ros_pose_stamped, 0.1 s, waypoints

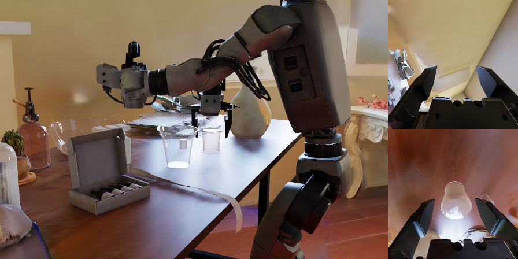R 202 51 52, 0 0 -100, 89 45 0, 71. L 378 152 252, 56 -67 49, -34 35 87, 71. Camera -380 1044 308, 53 -82 -21, -84 -54 1
right_pose: {position: {x: 0.2022, y: 0.0514, z: 0.0524}, orientation: {x: -0.526, y: -0.850, z: 0.002, w: 0.000}}
right_gripper: {position: 0.0714}
left_pose: {position: {x: 0.3781, y: 0.1520, z: 0.2518}, orientation: {x: 0.480, y: 0.164, z: 0.311, w: 0.804}}
left_gripper: {position: 0.0710}

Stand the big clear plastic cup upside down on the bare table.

right_pose: {position: {x: 0.2023, y: 0.0515, z: 0.0563}, orientation: {x: -0.528, y: -0.849, z: 0.003, w: -0.001}}
right_gripper: {position: 0.0723}
left_pose: {position: {x: 0.3781, y: 0.1510, z: 0.2522}, orientation: {x: 0.480, y: 0.162, z: 0.315, w: 0.802}}
left_gripper: {position: 0.0722}
